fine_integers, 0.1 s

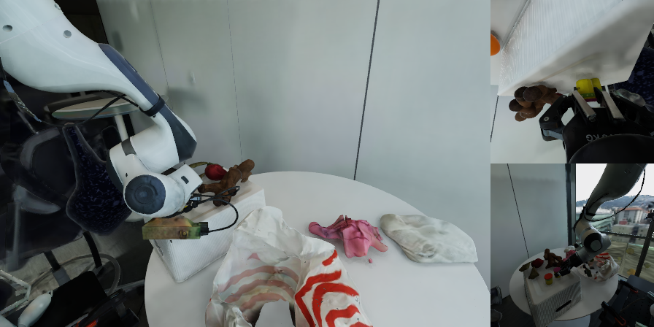R 476 240 191, 49 65 -58, -74 66 12, 44. Camera 194 -377 605, 61 67 -43, 71 -70 -8
47580,24020,19134,-8582,20838,5986,4435

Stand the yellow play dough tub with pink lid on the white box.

47038,23086,17991,-8545,20973,5645,1094
